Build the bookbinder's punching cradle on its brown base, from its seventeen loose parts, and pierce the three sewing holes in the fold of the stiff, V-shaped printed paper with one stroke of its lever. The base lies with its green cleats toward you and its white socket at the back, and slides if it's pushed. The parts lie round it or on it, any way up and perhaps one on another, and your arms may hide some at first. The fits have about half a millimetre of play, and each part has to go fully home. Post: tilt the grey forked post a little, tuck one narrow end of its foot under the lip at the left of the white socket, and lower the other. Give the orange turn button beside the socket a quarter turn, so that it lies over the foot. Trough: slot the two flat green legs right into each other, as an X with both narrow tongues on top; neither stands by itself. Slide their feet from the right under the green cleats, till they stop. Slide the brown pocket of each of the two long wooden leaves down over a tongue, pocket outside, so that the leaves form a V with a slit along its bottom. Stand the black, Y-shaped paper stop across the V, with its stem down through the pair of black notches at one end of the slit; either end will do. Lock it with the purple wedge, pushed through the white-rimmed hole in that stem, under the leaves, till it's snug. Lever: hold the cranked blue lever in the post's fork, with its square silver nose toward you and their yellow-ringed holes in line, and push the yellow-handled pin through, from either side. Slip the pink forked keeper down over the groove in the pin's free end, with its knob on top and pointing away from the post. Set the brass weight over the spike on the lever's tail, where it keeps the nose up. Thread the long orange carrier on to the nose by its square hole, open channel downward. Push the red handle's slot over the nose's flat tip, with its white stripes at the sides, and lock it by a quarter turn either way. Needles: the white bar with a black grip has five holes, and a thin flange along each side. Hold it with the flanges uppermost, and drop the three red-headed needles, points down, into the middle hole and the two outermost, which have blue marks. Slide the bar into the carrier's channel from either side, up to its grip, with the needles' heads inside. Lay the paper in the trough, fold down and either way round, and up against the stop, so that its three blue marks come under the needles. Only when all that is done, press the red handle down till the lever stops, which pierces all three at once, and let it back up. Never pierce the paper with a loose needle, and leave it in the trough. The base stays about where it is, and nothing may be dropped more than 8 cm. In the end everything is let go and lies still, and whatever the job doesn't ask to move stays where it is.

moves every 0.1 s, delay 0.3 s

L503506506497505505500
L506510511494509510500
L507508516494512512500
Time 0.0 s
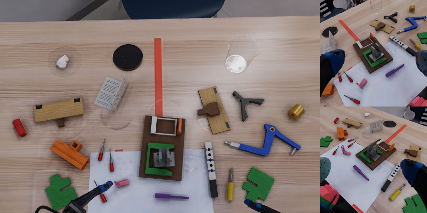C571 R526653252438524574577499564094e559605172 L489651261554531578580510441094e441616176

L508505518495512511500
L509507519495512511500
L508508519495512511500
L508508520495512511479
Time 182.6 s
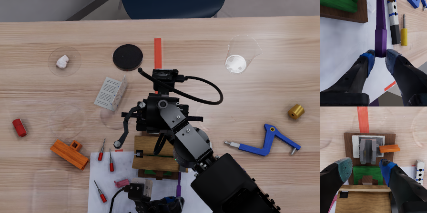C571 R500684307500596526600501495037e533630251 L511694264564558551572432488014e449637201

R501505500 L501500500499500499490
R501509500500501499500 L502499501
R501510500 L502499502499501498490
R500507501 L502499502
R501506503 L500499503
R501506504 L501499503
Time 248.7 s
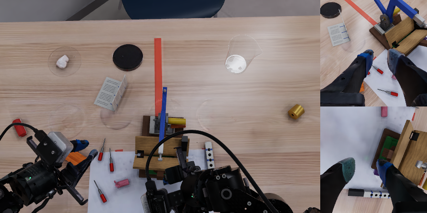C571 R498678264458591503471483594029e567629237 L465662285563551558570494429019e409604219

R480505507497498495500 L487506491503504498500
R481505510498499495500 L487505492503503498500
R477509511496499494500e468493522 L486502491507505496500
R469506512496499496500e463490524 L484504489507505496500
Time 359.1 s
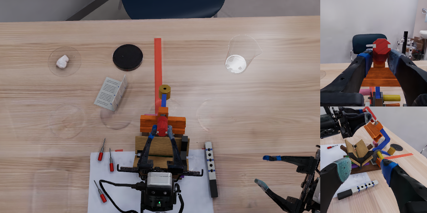C571 R545657274409504542540483590039e588611221 L501653296505470595600501495020e467641213

hold
hold
hold
L500502502
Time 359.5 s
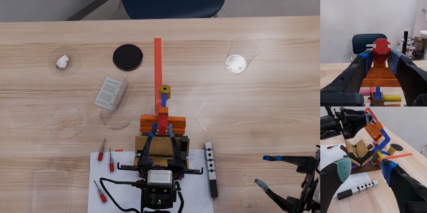C571 R545657274409504542540483590039e588611221 L501654297505470595600501495020e467641214

L500504505
L500503504
L500503504
L500503504
L500502504
L500501502
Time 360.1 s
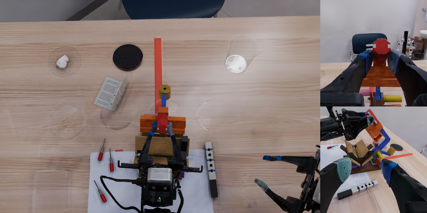C571 R545657274409504542540483590039e588611221 L501655299505470595600501495020e468641216

hold
hold
hold
hold
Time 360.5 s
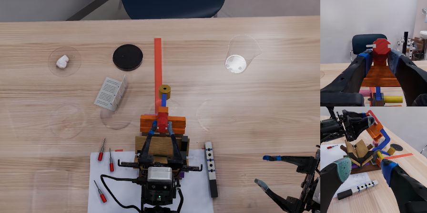C571 R545657274409504542540483590039e588611221 L501655299506469595600501495020e468641217

L501501501499506505490
L502502500499512511490
L500502499500515516490
L499501498501515517490
L498501498501514516490
L498501498501514516490
L499501499502514516490
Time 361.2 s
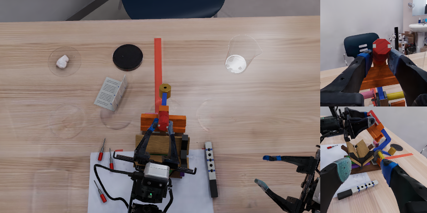C571 R545657274409504542540483590039e588611221 L502655300523472593597515480020e460641217

L499501498502514517490
L499501498501514517490
L498501498501515516490
L498501498502515516490
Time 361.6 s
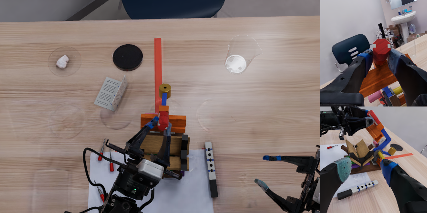C571 R545657274409504542540483590039e588611221 L502656299548479585584537461020e447639219

L498501499502514517490
L499501499502514517490
L499501498502514516490
L498501498502514516490
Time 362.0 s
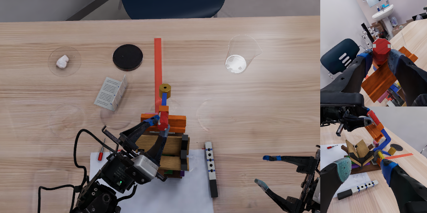C571 R545657274409504542540483590039e588611221 L502656299565490575569551448020e439636223

L498501499502514516490
L498501499503514516490
L498501499503514516490
L498500499502514516490
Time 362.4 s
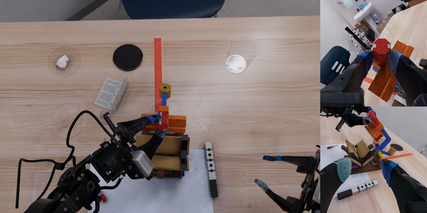C571 R545657274409504542540483590039e588611221 L502657298579504561546563437020e432632228

L498500500502514517490
L498499499503515516490
L499499499503515515490
L499499500502509509490
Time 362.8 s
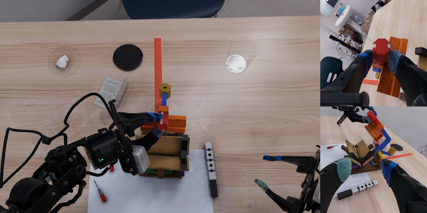C571 R545657274409504542540483590039e588611221 L502657298587523543515571431020e428627235

L499498500501503503490
L499500498
L499501498
L499502498
